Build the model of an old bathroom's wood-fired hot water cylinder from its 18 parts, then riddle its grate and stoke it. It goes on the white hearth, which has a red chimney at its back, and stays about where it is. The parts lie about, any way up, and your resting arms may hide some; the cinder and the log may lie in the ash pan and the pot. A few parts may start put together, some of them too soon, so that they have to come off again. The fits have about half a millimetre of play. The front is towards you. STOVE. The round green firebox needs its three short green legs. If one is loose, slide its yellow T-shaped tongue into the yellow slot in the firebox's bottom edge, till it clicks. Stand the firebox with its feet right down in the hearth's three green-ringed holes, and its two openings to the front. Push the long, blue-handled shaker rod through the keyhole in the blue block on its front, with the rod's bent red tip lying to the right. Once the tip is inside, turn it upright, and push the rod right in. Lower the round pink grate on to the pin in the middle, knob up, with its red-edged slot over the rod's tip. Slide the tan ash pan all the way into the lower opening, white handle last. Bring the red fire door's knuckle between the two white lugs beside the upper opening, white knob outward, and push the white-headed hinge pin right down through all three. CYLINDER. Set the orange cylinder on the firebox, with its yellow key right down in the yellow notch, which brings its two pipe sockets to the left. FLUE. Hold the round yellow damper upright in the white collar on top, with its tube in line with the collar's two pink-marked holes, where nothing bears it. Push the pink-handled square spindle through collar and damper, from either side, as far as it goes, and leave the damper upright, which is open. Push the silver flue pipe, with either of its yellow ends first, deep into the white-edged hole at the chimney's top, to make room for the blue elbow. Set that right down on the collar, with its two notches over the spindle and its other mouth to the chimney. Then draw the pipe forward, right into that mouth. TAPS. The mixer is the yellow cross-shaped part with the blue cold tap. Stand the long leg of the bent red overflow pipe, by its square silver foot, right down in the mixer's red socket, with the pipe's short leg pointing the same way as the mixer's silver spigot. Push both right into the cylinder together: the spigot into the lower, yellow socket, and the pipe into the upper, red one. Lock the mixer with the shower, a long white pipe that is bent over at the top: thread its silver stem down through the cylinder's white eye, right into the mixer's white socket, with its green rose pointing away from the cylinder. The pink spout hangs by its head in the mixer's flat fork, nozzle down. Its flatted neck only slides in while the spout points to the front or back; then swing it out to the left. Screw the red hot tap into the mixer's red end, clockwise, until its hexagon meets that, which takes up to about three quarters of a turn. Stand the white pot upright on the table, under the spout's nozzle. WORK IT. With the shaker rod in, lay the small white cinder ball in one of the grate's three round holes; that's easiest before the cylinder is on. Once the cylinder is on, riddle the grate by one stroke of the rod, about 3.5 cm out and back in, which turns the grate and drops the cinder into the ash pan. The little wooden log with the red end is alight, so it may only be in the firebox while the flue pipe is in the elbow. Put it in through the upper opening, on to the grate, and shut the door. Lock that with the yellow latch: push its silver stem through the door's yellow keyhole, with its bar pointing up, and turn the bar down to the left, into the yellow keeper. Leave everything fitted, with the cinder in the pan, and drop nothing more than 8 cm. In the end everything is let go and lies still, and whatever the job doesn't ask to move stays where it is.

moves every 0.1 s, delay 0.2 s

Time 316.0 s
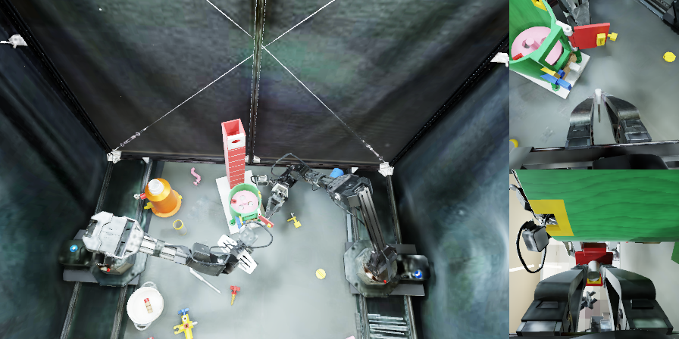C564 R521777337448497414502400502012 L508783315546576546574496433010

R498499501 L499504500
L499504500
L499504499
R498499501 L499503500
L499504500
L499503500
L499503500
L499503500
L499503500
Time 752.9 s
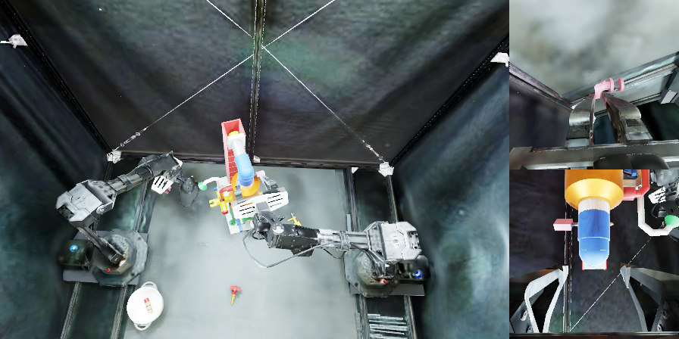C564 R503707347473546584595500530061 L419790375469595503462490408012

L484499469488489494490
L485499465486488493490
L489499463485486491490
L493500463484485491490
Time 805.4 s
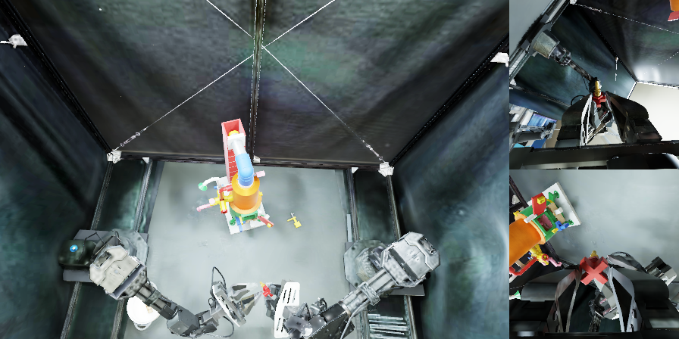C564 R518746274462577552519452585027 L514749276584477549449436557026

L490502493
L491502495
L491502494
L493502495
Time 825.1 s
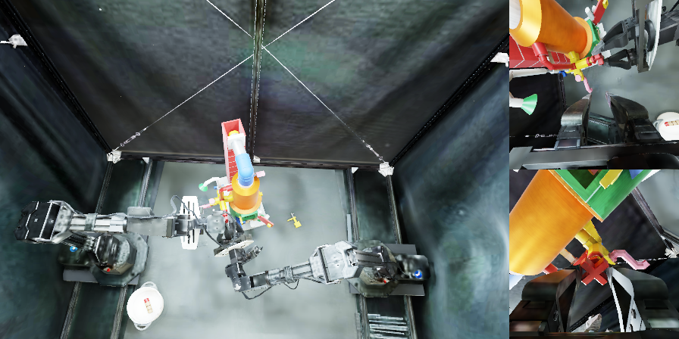C564 R484758334475501597572433519026 L469745327527589536503536407026

R499502503494501521500 L502501501
R499503503494501520500 L502501501
R498502503494500520500 L502500501
R498503503493500520500 L502501501
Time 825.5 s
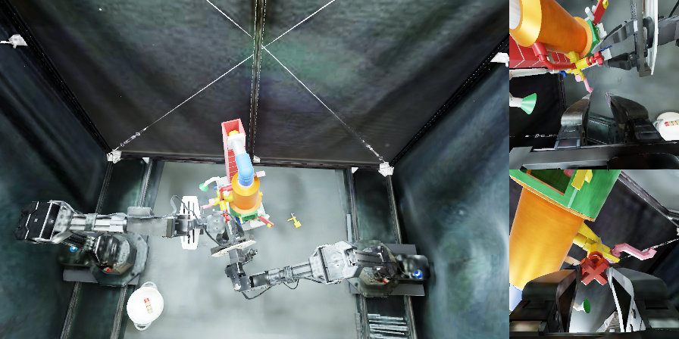C564 R484758334475501597586455523026 L469745327527589536503536407026

R499503503493501520500 L502501501
R499501503494501521500 L502500501
R499501502494501521500 L502500501
R499500501496500513500 L502501501
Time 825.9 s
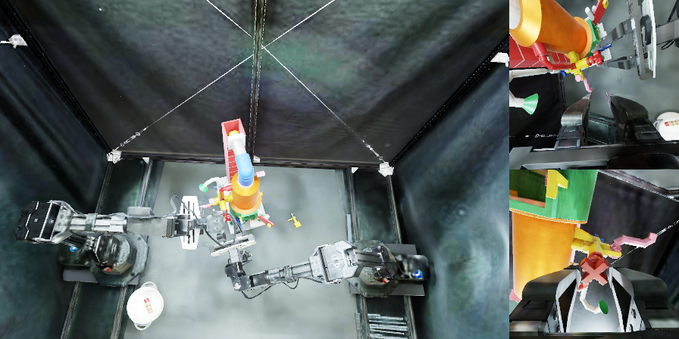C564 R484758335475502597594477525026 L469745327527589536503536407026

R499498500498500506500 L502501501
L502500501
L502501501
L502501501
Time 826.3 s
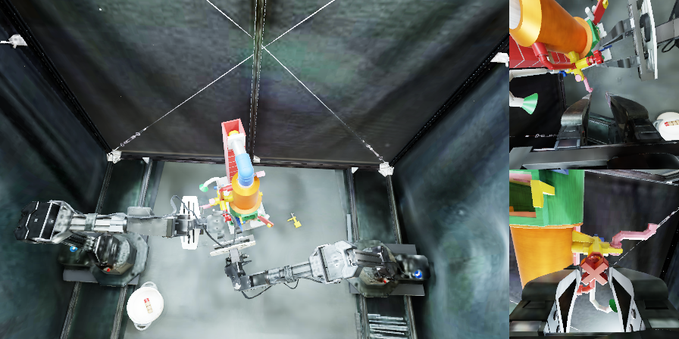C564 R484757335475502597597493525026 L469745327527589536503536407026

L502501501
L502500501
L502500501
L502501500
hold
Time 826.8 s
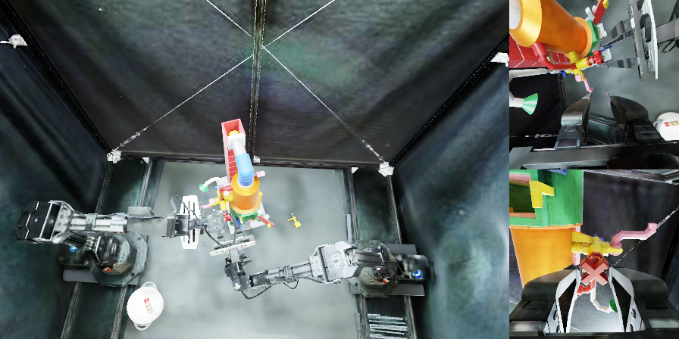C564 R484757335475502597597495525026 L469745327527589536504536407026

L502500501
L502501500
L502500500
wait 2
R501499501499500504500
R501498500498500508500
R501498500497500510500
R502498500497500511500
R502499501495500515500
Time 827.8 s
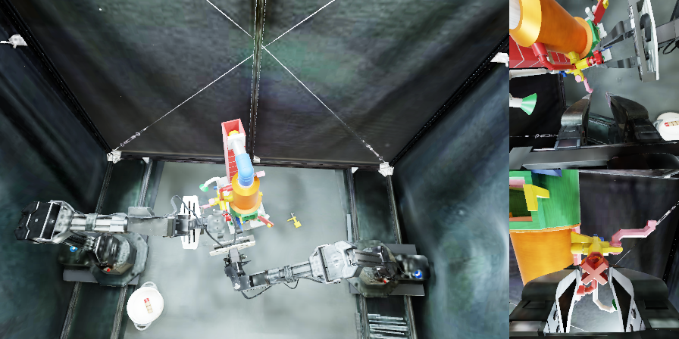C564 R484757335475502597597502525026 L469745327527589536504536407026

R502499501494500518500
R503499502494500519500
R503500503494500519500
R503499503494501520500
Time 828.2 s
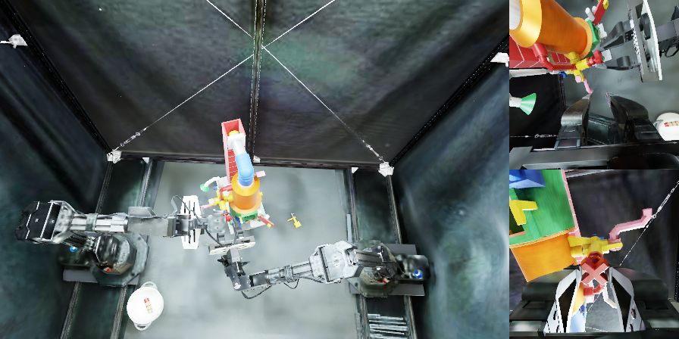C564 R484757335475503597594524524026 L469745327527589536504536407026

R503499503494501520500
R502500503494501520500
R502499503494501520500
R502499503494500520500
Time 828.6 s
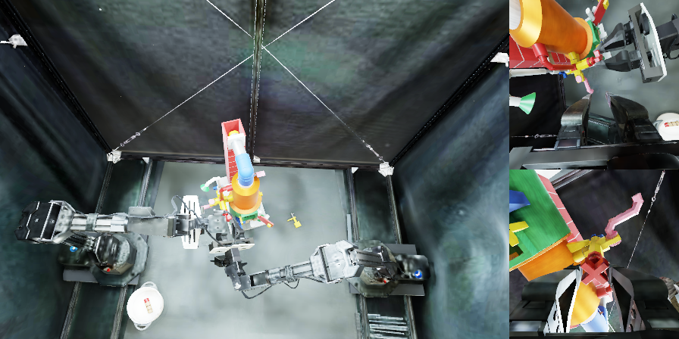C564 R485757335475504597584550520026 L470745327527589536504536407026

R502498502494500521500
R502498502494500521500
R502498503494501520500
R502498503494501520500
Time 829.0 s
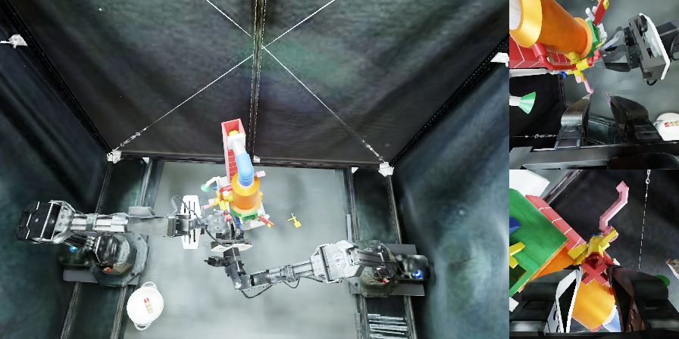C564 R485756335474504597568572515026 L470745327527589536504536407026

R502498502494500520500
R502498502494500521500
R502499503494500521500
R502499503494501521500
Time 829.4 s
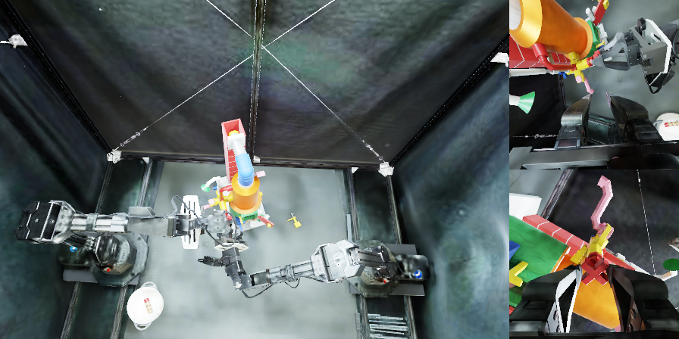C564 R485756335474505596546588508026 L470745327527589536504536407026

R502498503494501520500
R502499502494501520500
R502499502494501521500
R501499501497500513500
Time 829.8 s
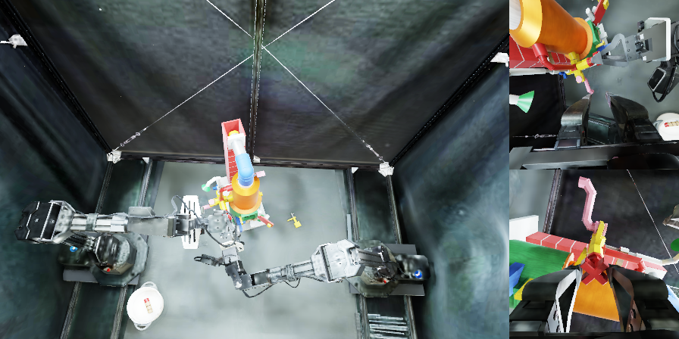C564 R486757336473505596521598501026 L470745327527589536504536407026

R501501501499500504500
hold
R501501501
hold
